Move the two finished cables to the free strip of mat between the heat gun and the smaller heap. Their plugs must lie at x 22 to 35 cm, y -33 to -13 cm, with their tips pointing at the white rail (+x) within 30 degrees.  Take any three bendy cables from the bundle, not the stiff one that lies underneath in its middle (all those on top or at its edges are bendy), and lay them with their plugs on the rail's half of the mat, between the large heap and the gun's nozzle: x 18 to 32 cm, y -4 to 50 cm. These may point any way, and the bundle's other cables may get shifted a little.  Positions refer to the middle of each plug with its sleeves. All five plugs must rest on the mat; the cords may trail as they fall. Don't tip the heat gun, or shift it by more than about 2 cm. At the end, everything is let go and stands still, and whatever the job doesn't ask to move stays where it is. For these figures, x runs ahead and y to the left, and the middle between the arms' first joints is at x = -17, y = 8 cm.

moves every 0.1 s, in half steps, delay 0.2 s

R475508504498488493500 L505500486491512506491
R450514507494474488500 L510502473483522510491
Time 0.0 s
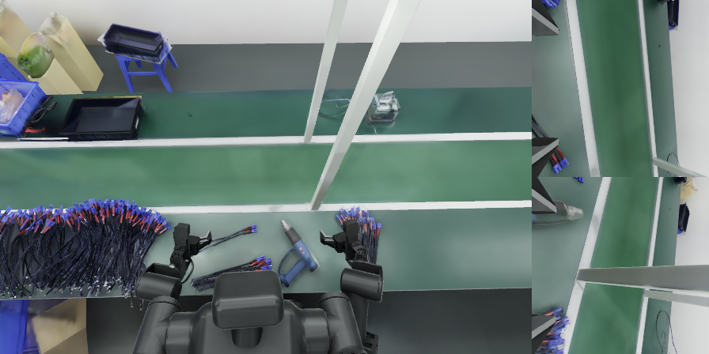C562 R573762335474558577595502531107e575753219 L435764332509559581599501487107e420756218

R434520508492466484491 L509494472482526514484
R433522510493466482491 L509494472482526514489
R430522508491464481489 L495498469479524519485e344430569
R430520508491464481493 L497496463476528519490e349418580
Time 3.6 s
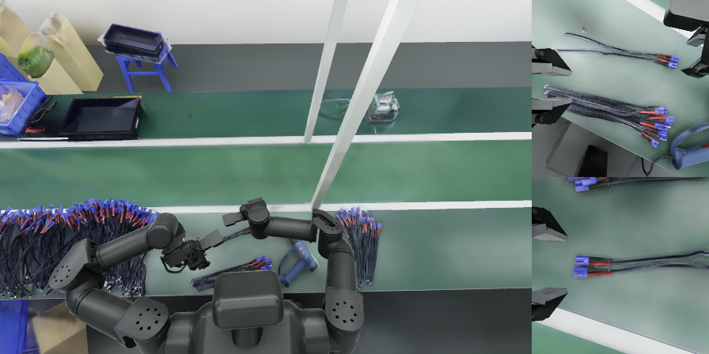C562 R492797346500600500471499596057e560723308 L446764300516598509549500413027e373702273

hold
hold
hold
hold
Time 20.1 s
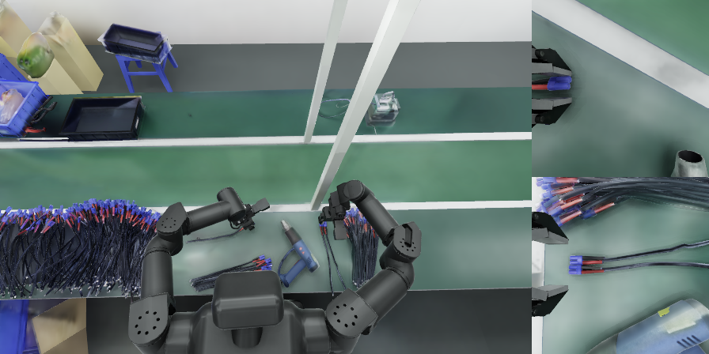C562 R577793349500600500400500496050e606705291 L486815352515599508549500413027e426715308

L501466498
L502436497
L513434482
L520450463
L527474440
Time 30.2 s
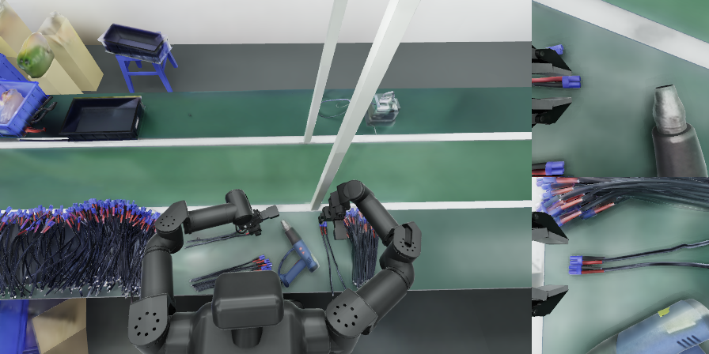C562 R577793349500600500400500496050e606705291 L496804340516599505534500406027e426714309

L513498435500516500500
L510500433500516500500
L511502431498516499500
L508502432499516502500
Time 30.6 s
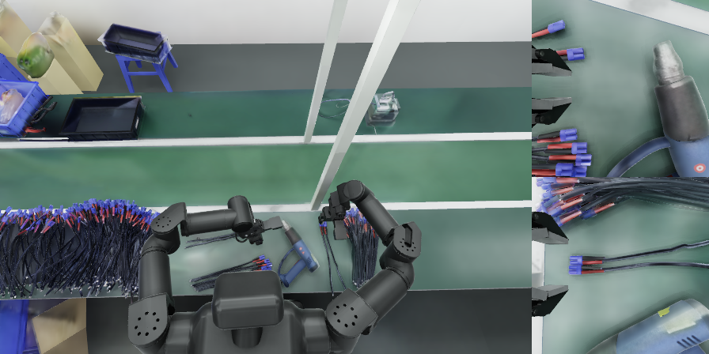C562 R577793349500600500400500496050e606705291 L498803330517598505525500403027e424714308

L510502430499516502500
L512500430500516500500
L512500430498516499500
L512502430498518499500
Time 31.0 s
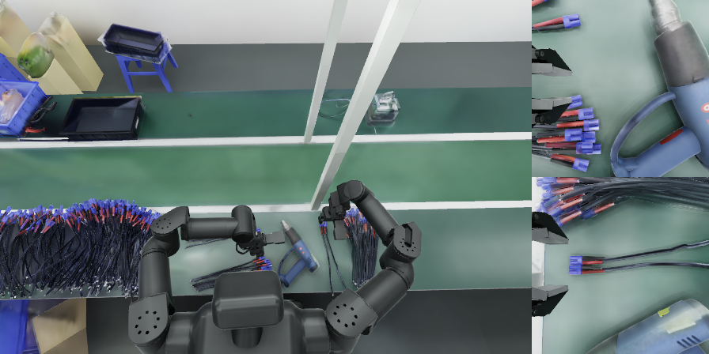C562 R577793349500600500400500496050e606705291 L500803316517598503514500401027e423716307

L511502431500518500500
L512500430499516502500e518500503
L508500456499510502500e514490508
L507500468500510500500
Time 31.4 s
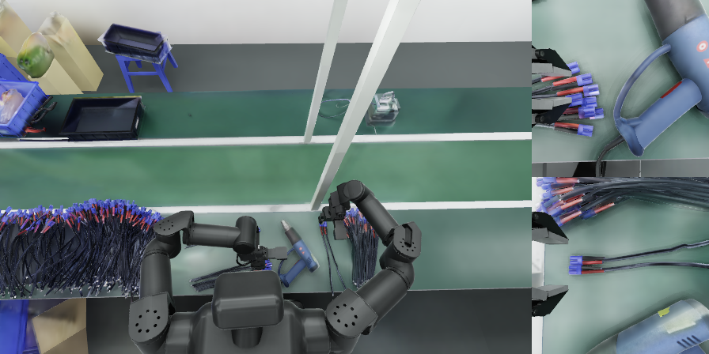C562 R577793349500600500400500496050e606705291 L503803301517598500502500400027e424719306

L506500465501510498500
L509500457500510500500
L506500472
L504500478500504500500e508490506
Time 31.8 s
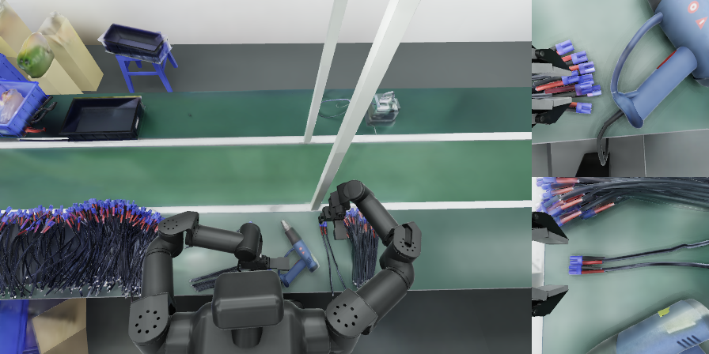C562 R577793349500600500400500496050e606705291 L504803294517598499495500400027e427718307

L503500480500506500500e507488508
L503500482500506500500
L504500485
L501500486500504500500
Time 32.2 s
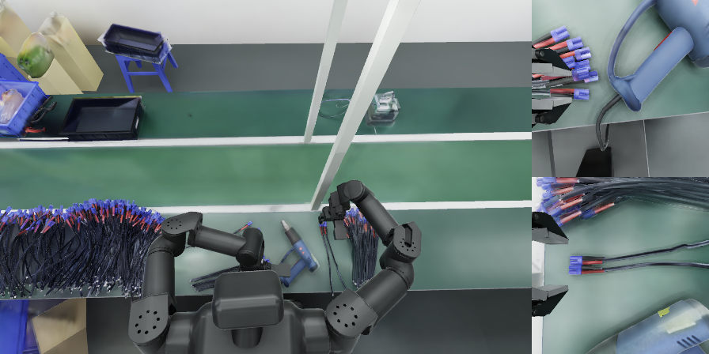C562 R577793349500600500400500496050e606705291 L505803290517598498492500400027e428718307

L502500484
L504500485500504500500
L502502484
L501502488e506492505
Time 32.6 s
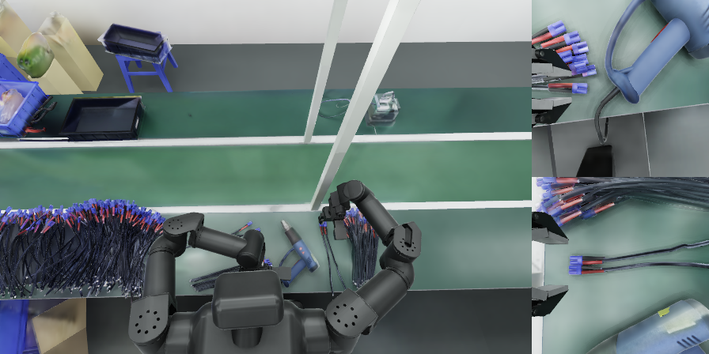C562 R577793349500600500400500496050e606705291 L505803288517598498490500400027e429718307

L499502494e505490506
hold
hold
hold
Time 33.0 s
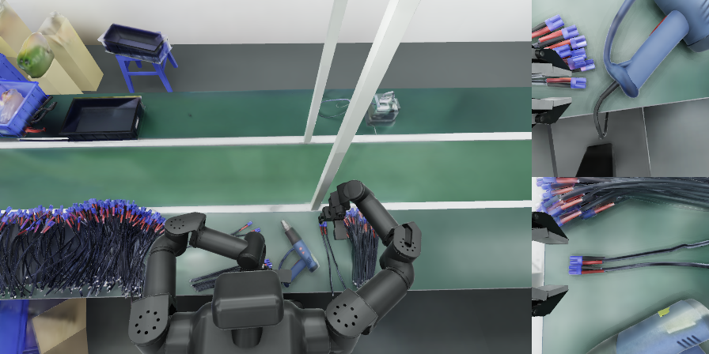C562 R577793349500600500400500496050e606705291 L505803286517598498490500401027e430718308

hold
L506514499500502500500
L510528497
L510536493
L509538492
L507532500
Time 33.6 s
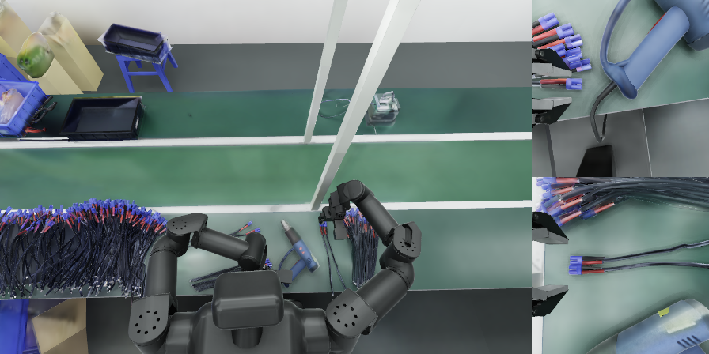C562 R577793349500600500400500496050e606705291 L507807286517598498489500401027e432719307

L505526506
L505524506e503520490
L504524501e502524487
L502516497
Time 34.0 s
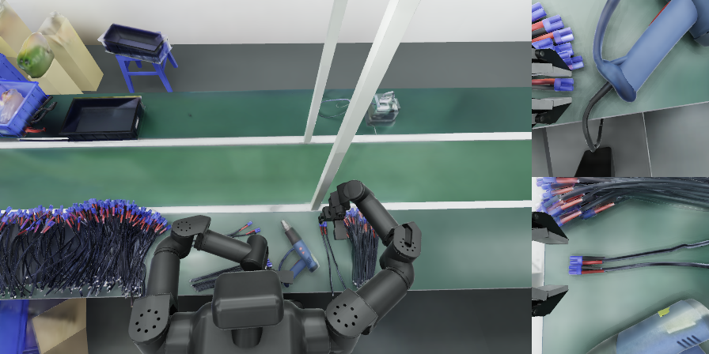C562 R577793349500600500400500496050e606705291 L508813287517598498488500401027e433722306

L500510500
L500504500500500500482
L501502498500500500482
L501502498500500500488
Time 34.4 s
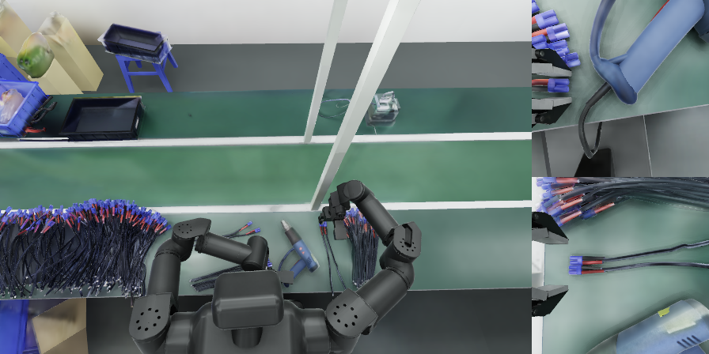C562 R577793349500600500400500496050e606705291 L509815287517598498489500401024e434724305

L501502498500500500493
L500502500500500500493
L500502500500500500493
L496472499
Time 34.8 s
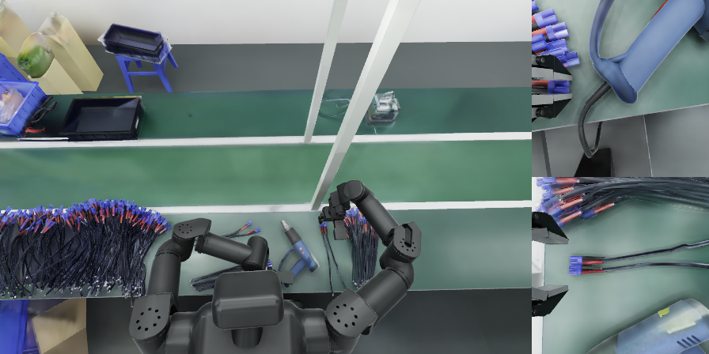C562 R577793349500600500400500496050e606705291 L509815287517598498489500401016e433724305

L490444500
L488416509
L487402510
L487404510
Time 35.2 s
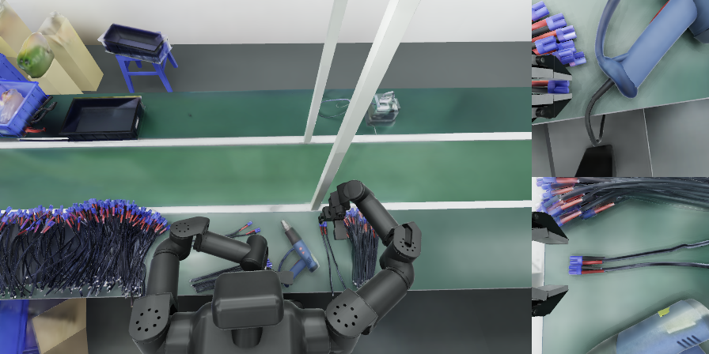C562 R577793349500600500400500496050e606705291 L507808286517599497489499401016e432722306

L489414512
L493450510
L498482509e498478509
L498498503e499488504
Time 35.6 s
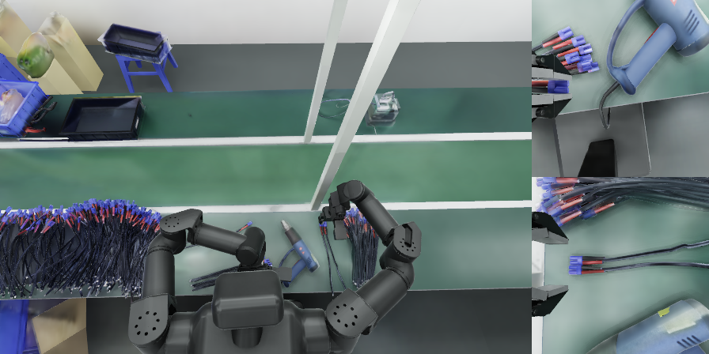C562 R577793349500600500400500496050e606705291 L505790287517598498489500401016e429714309

hold
hold
hold
hold
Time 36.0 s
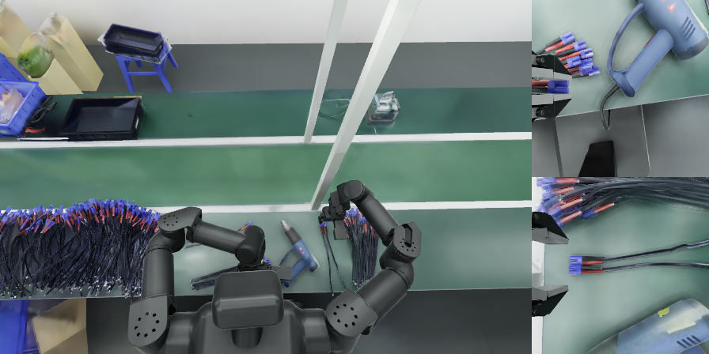C562 R577793349500600500400500496050e606705291 L505790287517598498489500401016e428712310

L500504527500496500490
L499508552500494500490
L499508572502490501490
L499508572502488501490e493470510
L500510574501488498490e494468511
L496512576503490500490
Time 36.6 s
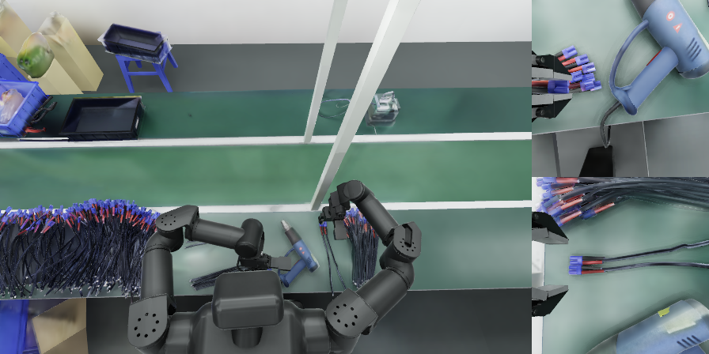C562 R577793349500600500400500496050e606705291 L505792298517598498494499400016e427710310

L494512575502490501490
L498512573500488500490
L501510573500488500490
L500512570500490500490
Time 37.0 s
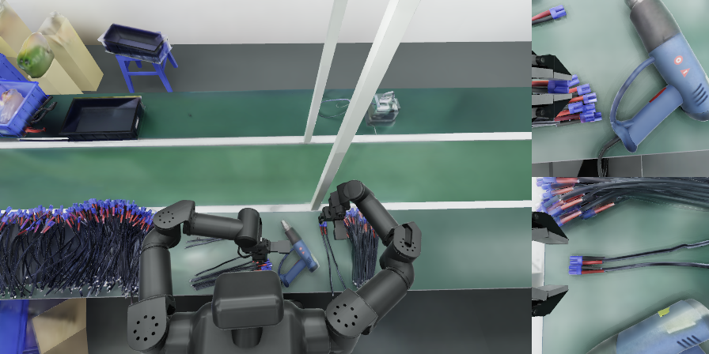C562 R577793349500600500400500496050e606705291 L504794313518598500501500400016e427706312

L501512573502490501490
L499514572502490501490
L500522567500490500490
L498534563500488500490e516524495
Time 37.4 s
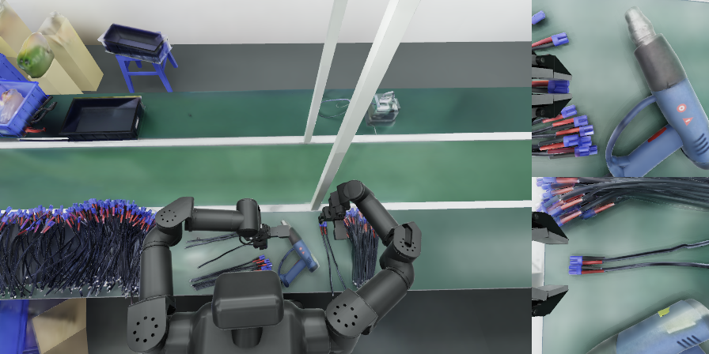C562 R577793349500600500400500496050e606705291 L504797327517598501508500400016e429705312

L498524536502492501490e509526494
L502532511
L504538511
L499542512
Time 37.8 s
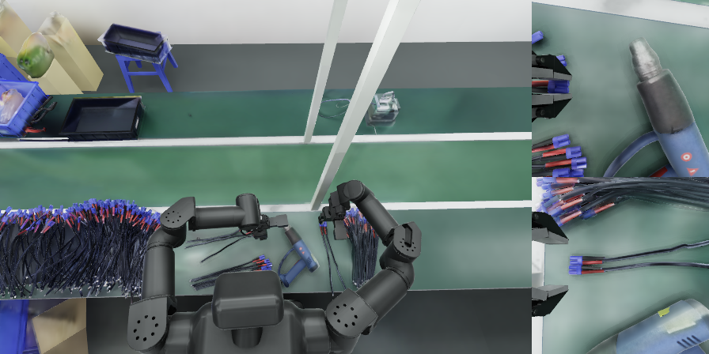C562 R577793349500600500400500496050e606705291 L504802336517598503513500401016e431708312

L501526506
L502522501
L501524498e502524491
L500524497e500526490
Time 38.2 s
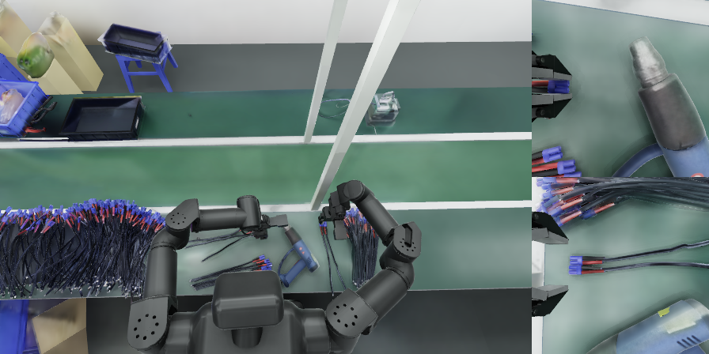C562 R577793349500600500400500496050e606705291 L504808338517598503513500401016e433711311

L502520494
L500516500
L503514500
L501514498
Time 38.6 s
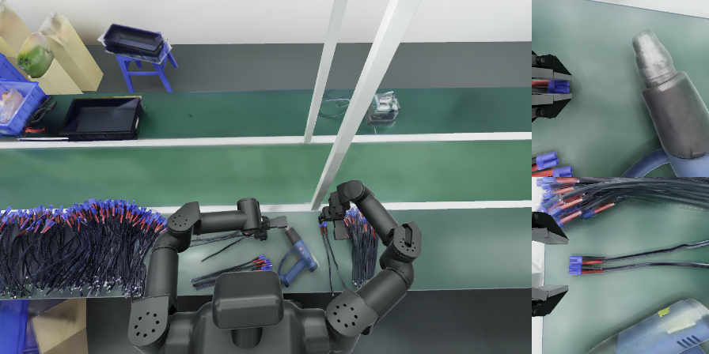C562 R577793349500600500400500496050e606705291 L504812337517599503513500401016e434714310

L502516497
L502512497
L502506497
Le496512495
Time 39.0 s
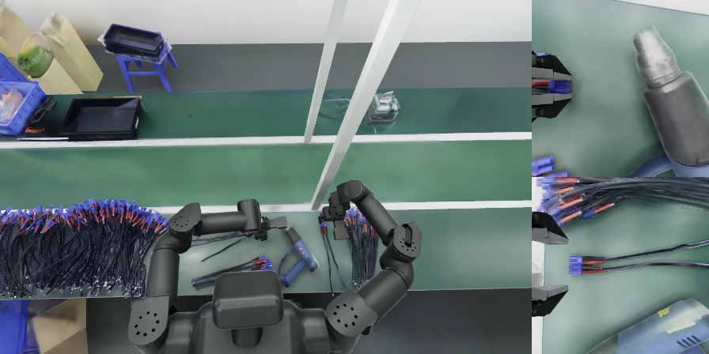C562 R577793349500600500400500496050e606705291 L504814337517599502513500401016e434715309

Le496512495
hold
hold
L498500503
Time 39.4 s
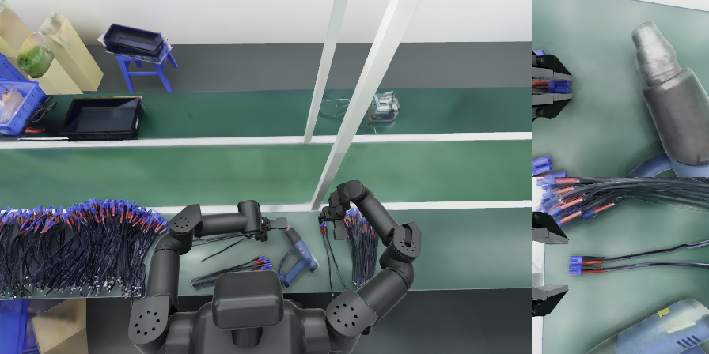C562 R577793349500600500400500496050e606705291 L504815337517598502513500401016e434717309

hold
hold
hold
hold
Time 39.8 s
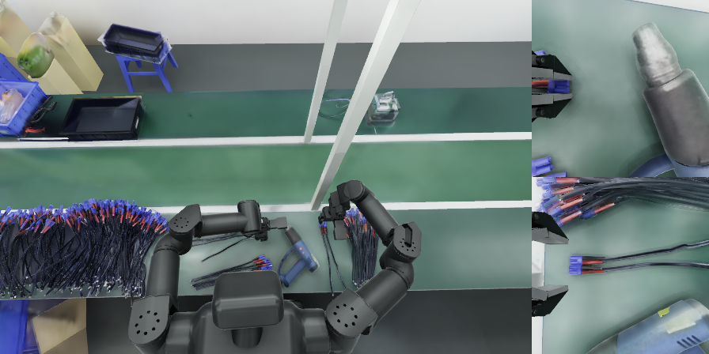C562 R577793349500600500400500496050e606705291 L504815337517599502513500401016e434717309

hold
L500500500500500500514
L500500500500500500512
L500500500500500500509
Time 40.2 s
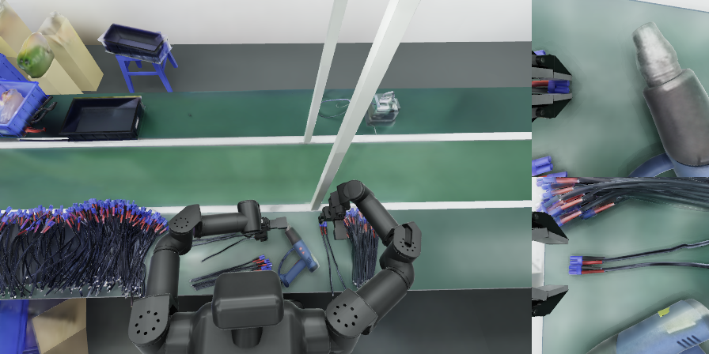C562 R577793349500600500400500496050e606705291 L504815337517599502513500401017e434717309

hold
hold
hold
hold
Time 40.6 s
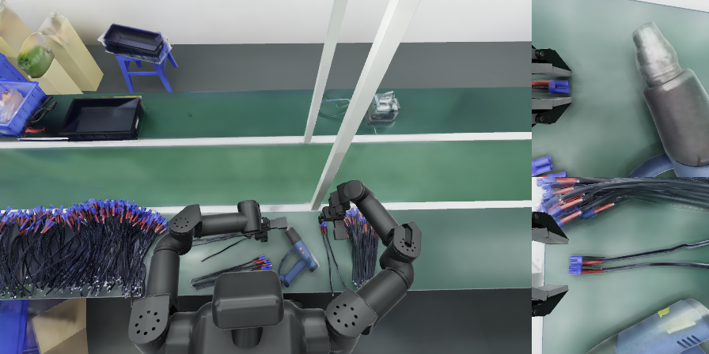C562 R577793349500600500400500496050e606705291 L504815337517599502513500401027e434716309

L496470499
L490440500
L488408506
L486396505
L486400505
L488408506
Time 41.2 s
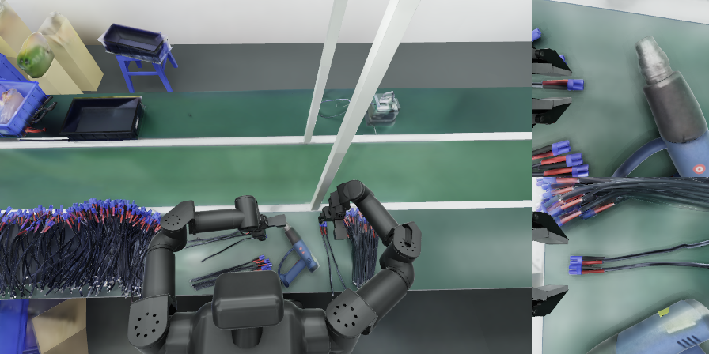C562 R577793349500600500400500496050e606705291 L501802336516599501513499401027e429711310

L494446505
L501480506
hold
hold
